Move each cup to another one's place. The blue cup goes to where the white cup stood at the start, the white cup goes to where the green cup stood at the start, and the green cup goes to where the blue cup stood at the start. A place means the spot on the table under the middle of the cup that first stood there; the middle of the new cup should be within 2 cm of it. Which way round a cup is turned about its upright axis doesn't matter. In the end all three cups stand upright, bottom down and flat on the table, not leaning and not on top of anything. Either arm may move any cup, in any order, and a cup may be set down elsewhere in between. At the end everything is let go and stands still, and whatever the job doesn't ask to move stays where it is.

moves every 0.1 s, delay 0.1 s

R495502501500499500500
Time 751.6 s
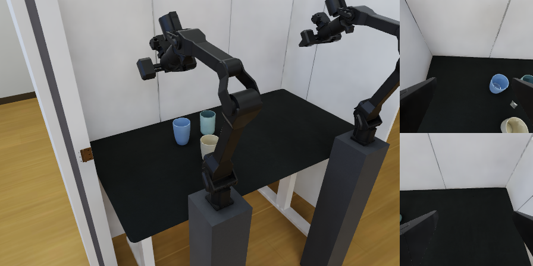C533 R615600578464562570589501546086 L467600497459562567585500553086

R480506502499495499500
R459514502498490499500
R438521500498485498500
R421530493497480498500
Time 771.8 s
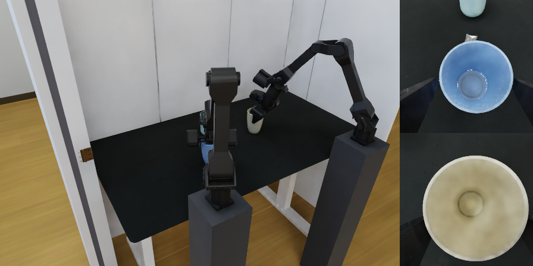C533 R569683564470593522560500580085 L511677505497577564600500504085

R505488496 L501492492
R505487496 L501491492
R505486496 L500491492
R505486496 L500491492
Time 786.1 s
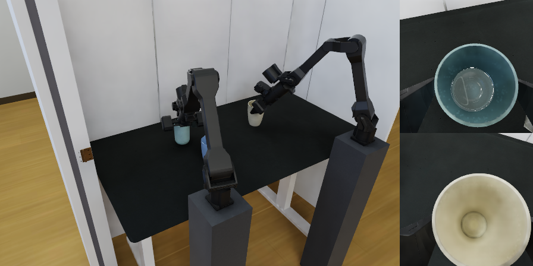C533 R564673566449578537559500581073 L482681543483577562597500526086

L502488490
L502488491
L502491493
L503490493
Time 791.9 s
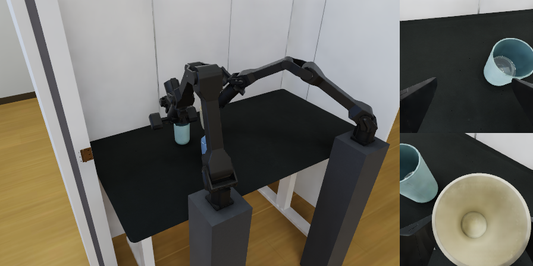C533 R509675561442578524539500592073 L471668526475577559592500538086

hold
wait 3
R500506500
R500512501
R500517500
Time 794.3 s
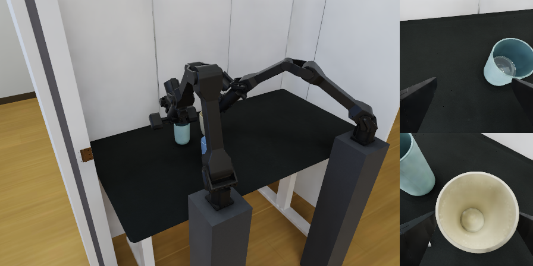C533 R512679560442577524539500592086 L471668526475577559592500538086

R509489496
R508490496
R508490496
R510490497
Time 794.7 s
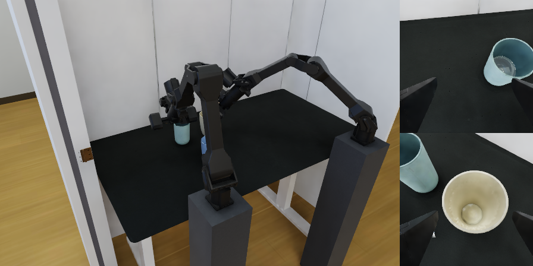C533 R515675559442577524539500592086 L471668526475577559592500538086

R510488497
R509489496
R506493497
R506492497
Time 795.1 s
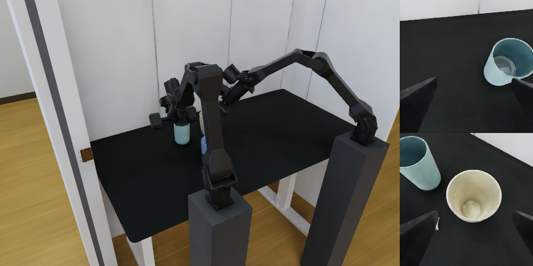C533 R518670557441577524539500592086 L471668526475577559592500538086

R508492496
R510489497
R509488497
R506493497
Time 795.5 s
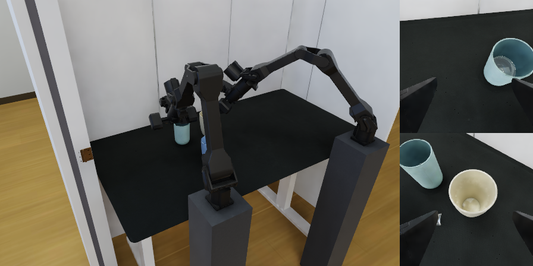C533 R521667556441577524539500592086 L471668526475577559592500538086

R502497499
R501501500
hold
hold
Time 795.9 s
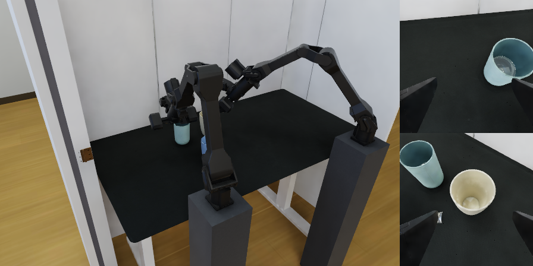C533 R522665556441577524539500592086 L471668526475577559592500538086

hold
hold
hold
hold
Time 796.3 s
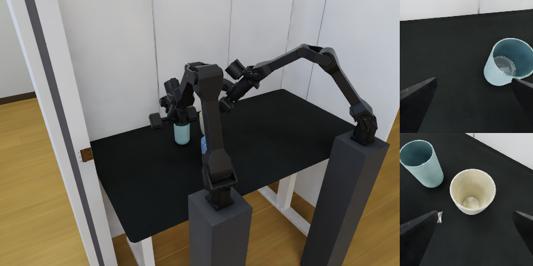C533 R522665556441577524539500592086 L471668526475577559592500538086

hold
hold
hold
hold
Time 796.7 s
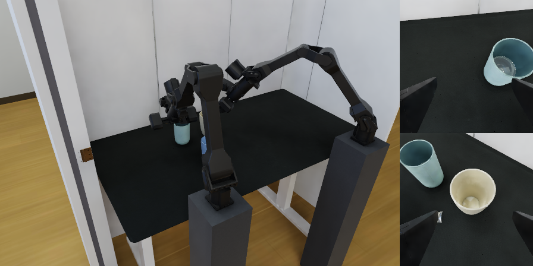C533 R522666556441577524539500592086 L471668526475577559592500538086

hold
hold
hold
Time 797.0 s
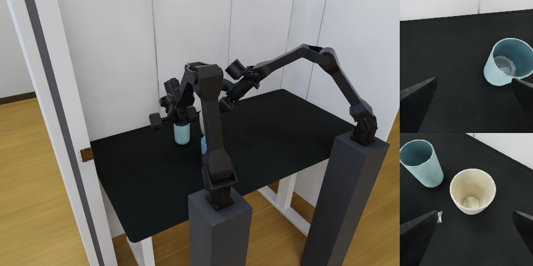C533 R522666556441577524539500592086 L471668526475577559592500538086

hold
hold
hold
hold
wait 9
done
